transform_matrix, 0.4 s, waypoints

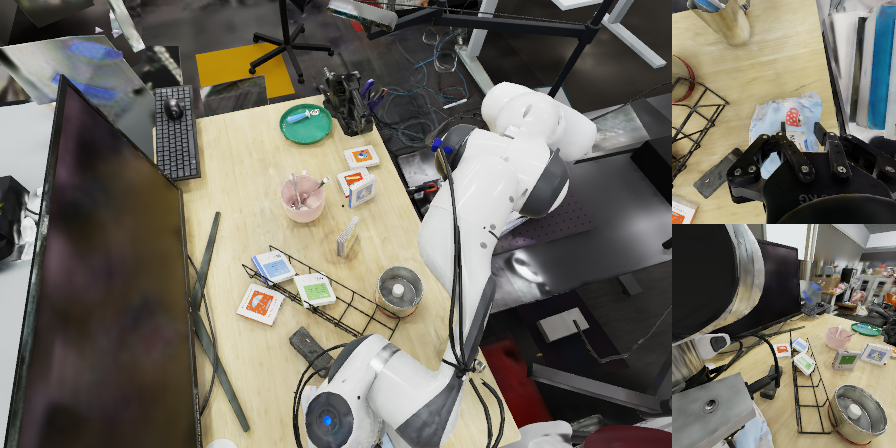R 534 487 96, -26 5 -96, 21 98 0, 51. Camera 626 513 991, -14 -50 -86, -96 27 0
matrix: -0.942 0.210 -0.261 0.534 0.202 0.978 0.054 0.487 0.267 -0.002 -0.964 0.096; gripper: 0.051

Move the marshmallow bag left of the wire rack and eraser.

matrix: -0.940 0.210 -0.267 0.545 0.205 0.978 0.050 0.484 0.272 -0.008 -0.962 0.140; gripper: 0.050
